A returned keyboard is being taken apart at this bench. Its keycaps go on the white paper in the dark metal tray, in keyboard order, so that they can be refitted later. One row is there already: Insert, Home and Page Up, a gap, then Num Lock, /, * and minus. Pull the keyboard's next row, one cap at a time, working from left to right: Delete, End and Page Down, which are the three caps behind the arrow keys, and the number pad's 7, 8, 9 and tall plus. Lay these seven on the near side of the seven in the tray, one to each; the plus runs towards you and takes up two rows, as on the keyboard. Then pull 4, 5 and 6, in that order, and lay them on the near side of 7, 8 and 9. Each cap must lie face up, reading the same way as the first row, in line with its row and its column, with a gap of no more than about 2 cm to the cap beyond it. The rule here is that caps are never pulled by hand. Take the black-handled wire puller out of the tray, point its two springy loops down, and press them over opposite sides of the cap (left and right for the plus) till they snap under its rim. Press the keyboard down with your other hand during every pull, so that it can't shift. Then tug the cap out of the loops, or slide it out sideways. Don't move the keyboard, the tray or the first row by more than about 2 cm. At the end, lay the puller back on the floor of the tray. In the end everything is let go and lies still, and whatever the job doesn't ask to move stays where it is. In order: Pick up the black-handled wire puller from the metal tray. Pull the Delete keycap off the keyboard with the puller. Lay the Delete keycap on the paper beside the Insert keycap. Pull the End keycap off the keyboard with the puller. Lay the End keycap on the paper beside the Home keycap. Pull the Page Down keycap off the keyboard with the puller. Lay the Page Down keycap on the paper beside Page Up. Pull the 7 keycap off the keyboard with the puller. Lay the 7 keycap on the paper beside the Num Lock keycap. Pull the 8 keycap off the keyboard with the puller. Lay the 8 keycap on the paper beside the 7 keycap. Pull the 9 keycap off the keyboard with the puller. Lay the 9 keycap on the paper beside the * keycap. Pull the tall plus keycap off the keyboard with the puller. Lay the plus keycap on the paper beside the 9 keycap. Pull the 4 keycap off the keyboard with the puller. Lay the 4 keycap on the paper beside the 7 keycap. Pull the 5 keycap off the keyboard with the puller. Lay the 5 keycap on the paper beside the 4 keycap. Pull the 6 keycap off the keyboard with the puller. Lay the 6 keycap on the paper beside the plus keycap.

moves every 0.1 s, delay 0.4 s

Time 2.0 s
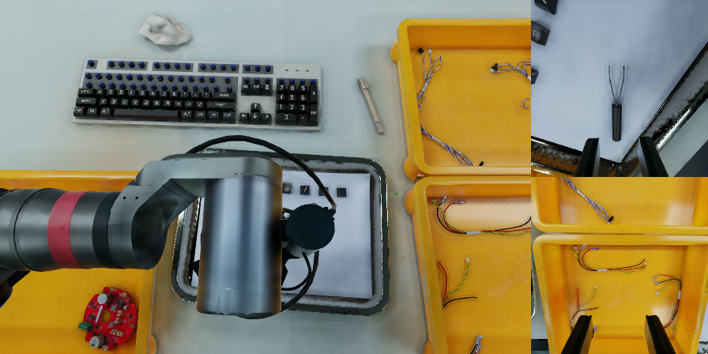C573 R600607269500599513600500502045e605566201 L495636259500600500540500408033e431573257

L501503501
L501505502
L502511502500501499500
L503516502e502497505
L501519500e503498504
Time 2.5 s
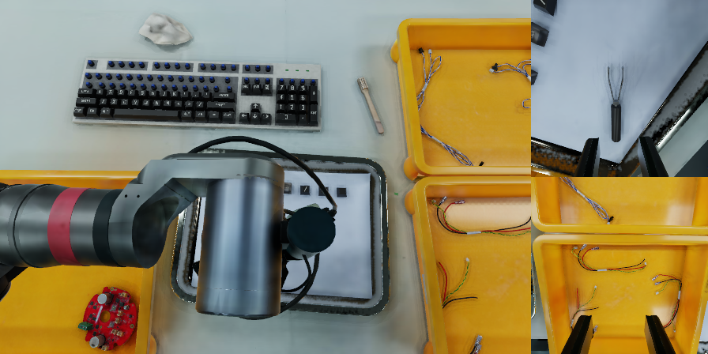C573 R600607269500599513600500502045e605566201 L495636259500600500540500408033e431573257

L500520502
L500519500
L501517498
L501511499
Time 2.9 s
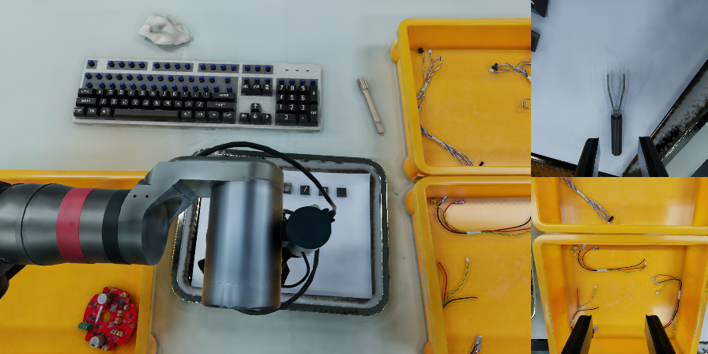C573 R600607269500599513600500502045e605566201 L496642260501600500540500408033e431573258

L500505499
hold
hold
hold
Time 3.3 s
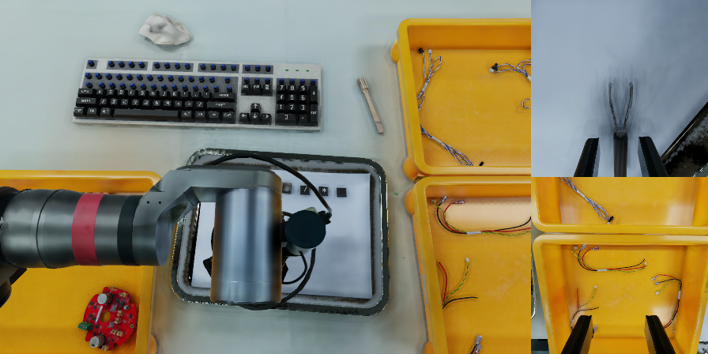C573 R600607269500599513600500502045e605566201 L496649261500600500540500408033e432573257

hold
R500500500500500500485 L501500500500501500467
R500500500500500500484 L501500500500501500467
R500500500500500500492 L501500500500500500482
L500500500500500500487
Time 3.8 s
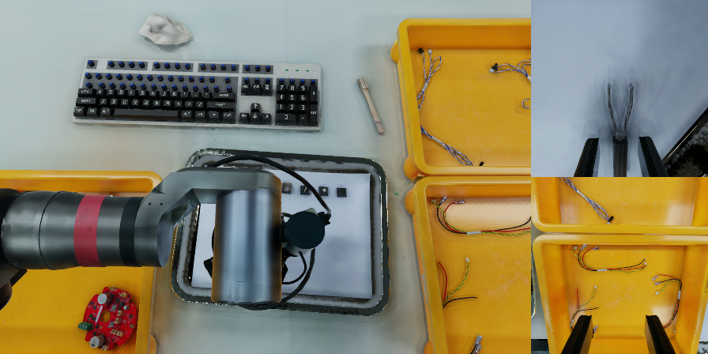C573 R600607269500599513600500502045e605566201 L496649260500600500540500408033e432574257

L500500500500500500487
L500500500500500500487
hold
hold
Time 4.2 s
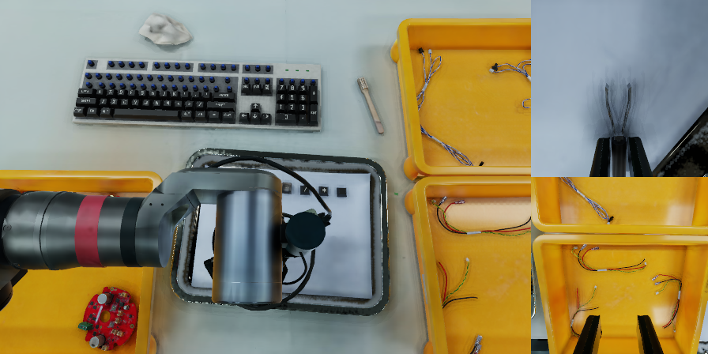C573 R600607269500599513600500502030e606566200 L496649260500600500539500408013e432573257

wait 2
R495500502502498500500 L500492500
R490499503504496501500 L500484500
R478499506507492502500e506490489 L500474502499499500490
R470499510510488502500e508487486 L500467504498497500490
R461499516513484502500 L501468509496492498490
R454498524516482503500 L500473511494488496490
R446497530518479504500e491509501 L499482516491482495490
R441497533520478504500e490511504 L500488518488478494490e488491505
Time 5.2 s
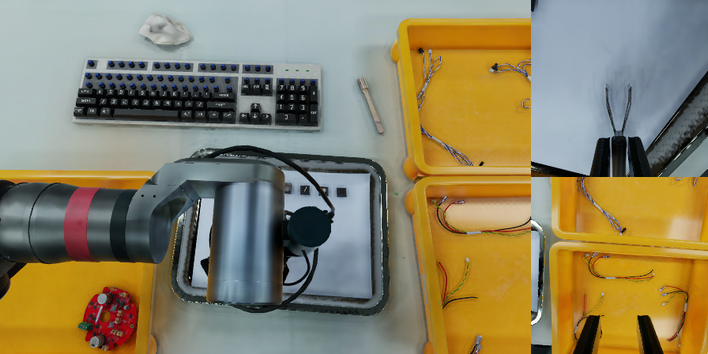C573 R591606272496597523599501513030e605565198 L496640260500600498541498409013e431572259

R438497527522477504500 L499489521486474494490e486491504
R435496521522476505500 L499487525485472494490
R435497509521475505500 L500487526483469492490
R435497501522476505500 L500487526481467491490
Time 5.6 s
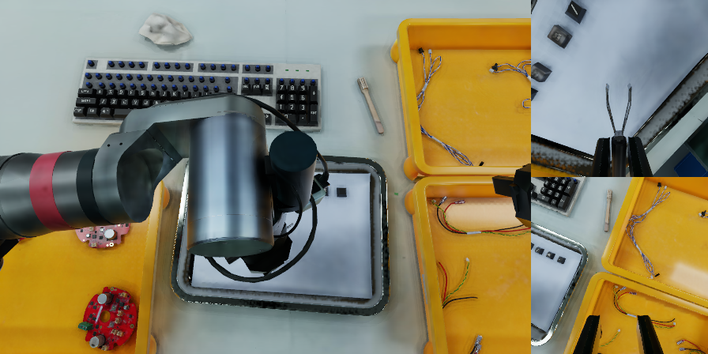C573 R570605285481587545591498542030e602567196 L497631265510598485561482423013e428569260

R439499495520478505500 L499486528481466491490
R441499494519478504500 L499485528481465491490
R446499500517479504500 L499485528480466492490
R450498507516481504500 L499486528480466491490
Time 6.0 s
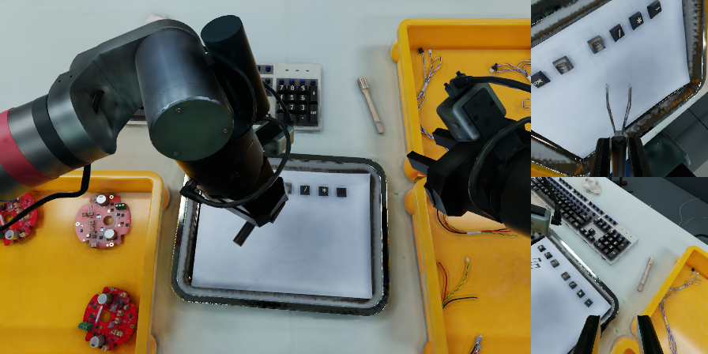C573 R542602290455566561570483570030e598571195 L497625276532590470584459464013e423567260

R458498509514484502500 L501486527482467491490
R464499508512486502500 L500487525482469492490
R476499506508491502500e513495534 L500488523484472492490
R485501504505494501500e514493528 L500489521486474493490e500511485
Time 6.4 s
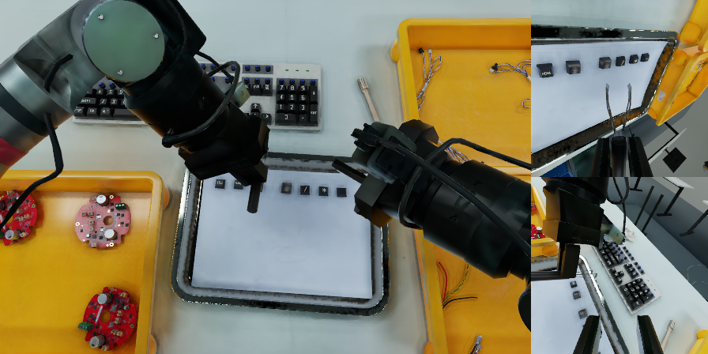C573 R519601291433545559548465581030e597572198 L498619288559574469581445522013e420569257

R493501501503496499500 L500491517488479494490e502510486
L500492515490482494490
L499494511492486496490
Re506495507 L499496507494491498490
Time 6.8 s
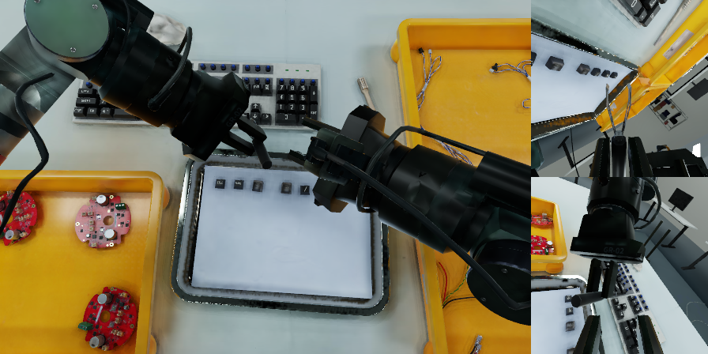C573 R507601293424536554537455582030e600573210 L498613298577561482555449566013e418571252

Re506495507 L501497503498496499490
hold
hold
hold
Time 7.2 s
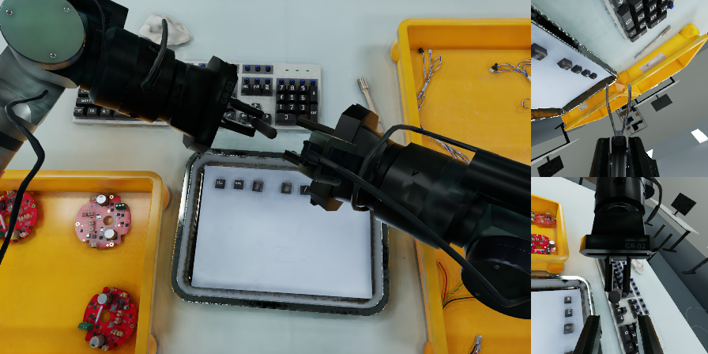C573 R507601293424536554536455582030e602572213 L498611303583555492537455581014e418574248

hold
hold
hold
hold
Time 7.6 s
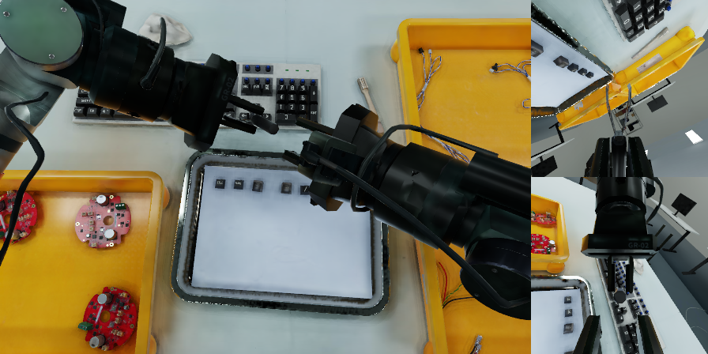C573 R507601293423536553535455582030e603571214 L498610303584554493536455582014e418574248

hold
R497501502
R494502504
R489505507
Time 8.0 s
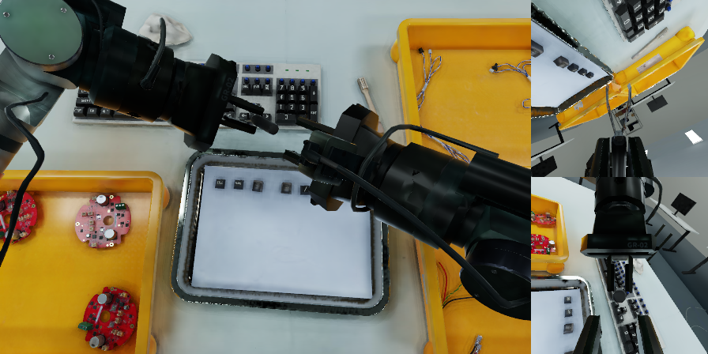C573 R507601293424536553536455582030e603571214 L498611303584554493536455582014e418574248

R486507509
R485507510
R486507510
R489506508
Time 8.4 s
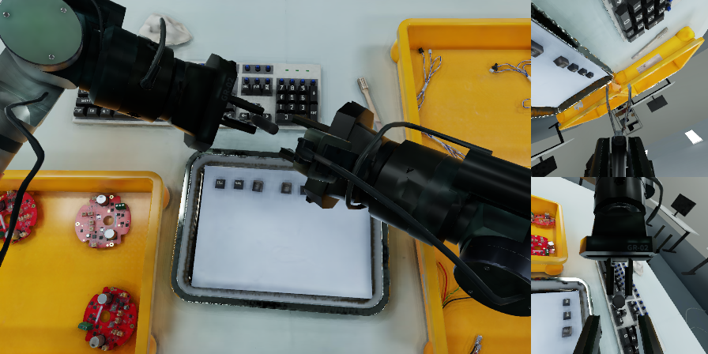C573 R505602295423536553535454582030e600573216 L498611303584554493536455582014e418574248

R492505506
R496503503e499500506
Re502498504
hold
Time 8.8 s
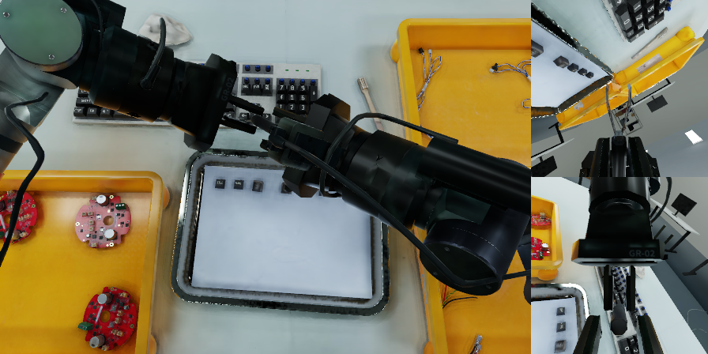C573 R499604298423536553536455582030e595576219 L498611303584554493536455582014e418574248

hold
hold
hold
R501501500500500500470
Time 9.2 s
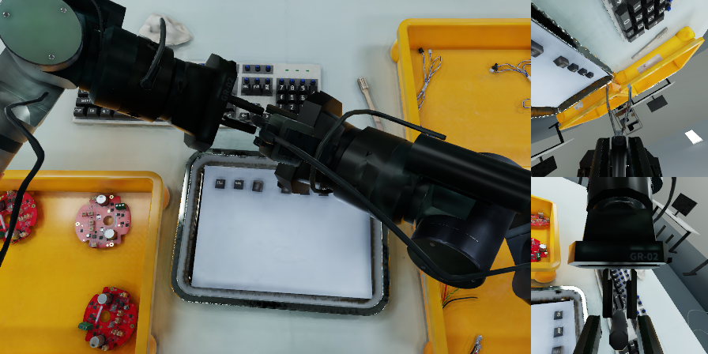C573 R498604299423536553536455582030e594577221 L498611303584554493536455582014e418574248

R501501500500500500470
R500501500500500500485
R500500500500500500487
R500500500500500500487
R500500500500500500487
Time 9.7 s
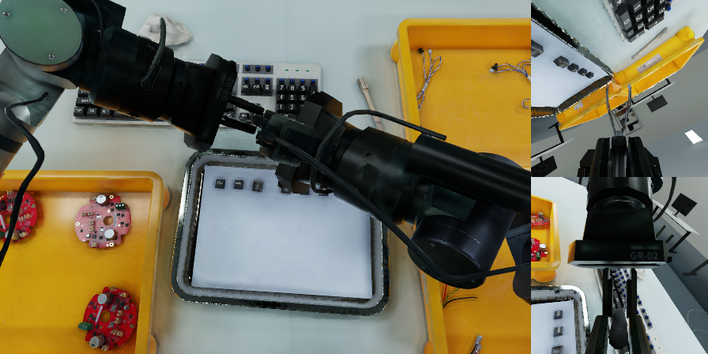C573 R498604299423536553536455582015e595577221 L498610303584554493536455582013e418574248

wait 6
L499500500500500500521
L499500500500500500521
L500501500500500500516
hold
hold
hold
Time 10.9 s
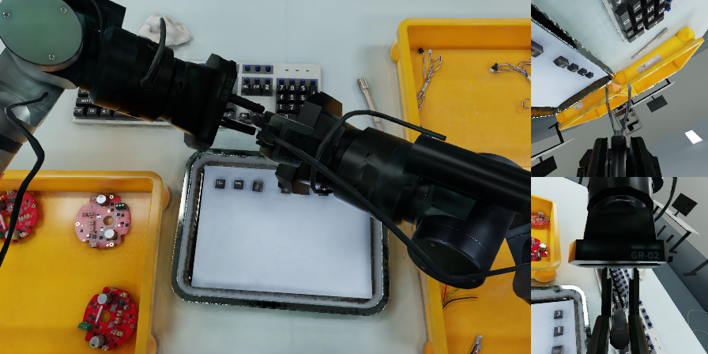C573 R498605299423536553535455582014e595577221 L498610303584554493536455582031e418574248

hold
L494496501
L489493501
L481489503
L477486503
R500501504498503500490 L471494510499495505500
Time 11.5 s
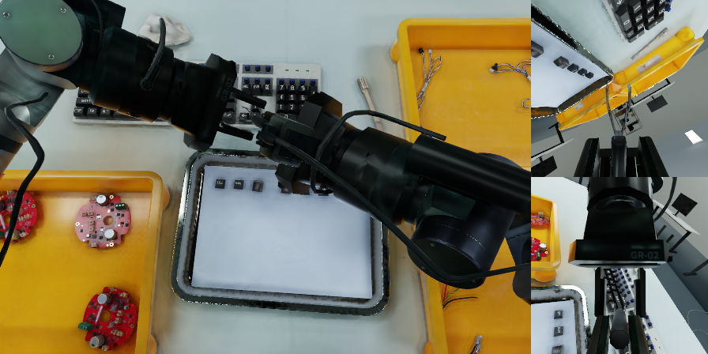C573 R498605299423536553535455582014e595577221 L497610303584554493536455582033e417573248

R499501507496507500490 L468504515498492510500
R497502514492513501490 L464517522497488517500
R495503520488518502490 L463525528496484521500
R493503526485523502490 L461529531496482524500
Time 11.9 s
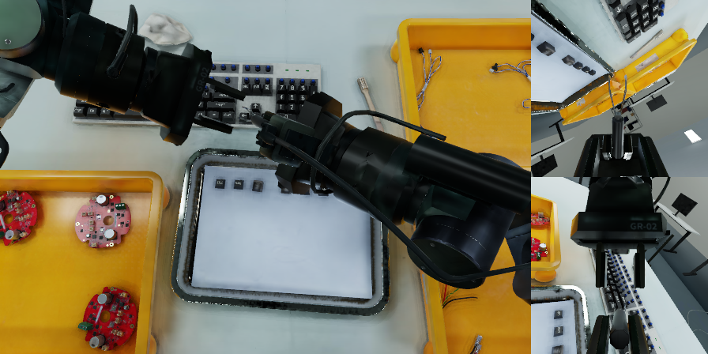C573 R498605300424537554537456582014e591579219 L488606305582556495535457583033e412571248

R493504529483526502490 L458531532496481526500
R491504532482529502490e429506514 L459532532496482525500
R490504535481530502490e457498543 L461533531496482523500
R488503535481529501490 L469531525496486518500
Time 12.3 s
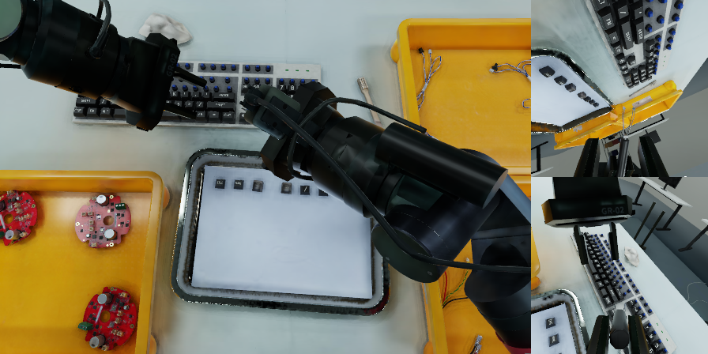C573 R497607306437545563554467578014e577585216 L474615314566575505527470591033e409567250

R489503536481529500490 L477530520497489515500
R488501534483527500490e482471576 L488523512499494509500e519504509
R491501533484525499490e481462572 L498516505500498503500
R494503530487522499490 L500509501
